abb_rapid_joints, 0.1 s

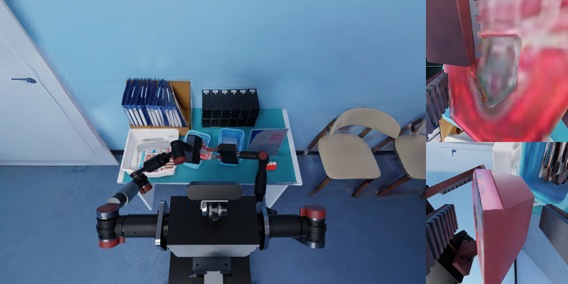R joints 124 -110 -71 -73 48 92 12, 441 10 232, 20 95 -26, -6 -25 -97, 64. L joints -132 -95 150 -108 -27 101 26, 444 49 231, 33 -38 -87, -91 11 -40, 65. Camera -188 18 1359, 53 -2 -85, -1 -100 2
T_ROB_R: MoveAbsJ [124.0,-110.1,-71.3,-73.3,47.9,92.0,11.5], vmax, fine, tool0;
T_ROB_R: g_MoveTo 63.5;
T_ROB_L: MoveAbsJ [-132.2,-95.0,149.6,-107.7,-26.5,100.7,25.9], vmax, fine, tool0;
T_ROB_L: g_MoveTo 65.4;

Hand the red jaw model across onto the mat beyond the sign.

T_ROB_R: MoveAbsJ [124.2,-110.8,-71.8,-72.2,47.3,90.8,11.0], vmax, fine, tool0;
T_ROB_R: g_MoveTo 58.0;
T_ROB_L: MoveAbsJ [-130.9,-96.7,147.9,-107.6,-24.7,102.4,27.9], vmax, fine, tool0;
T_ROB_L: g_MoveTo 58.3;
